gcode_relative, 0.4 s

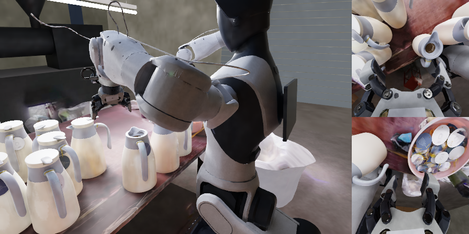R 397 -242 235, 0 0 -100, 38 -93 0, 59. L 332 350 327, 36 -21 -91, -49 -87 0, 126. Camera -258 822 596, 52 -77 -36, -83 -56 0

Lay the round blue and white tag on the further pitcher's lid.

T1 G91 G1 X28.0 Y-82.5 Z-48.7 A-0.1 B-0.1 C-10.6 S59.9
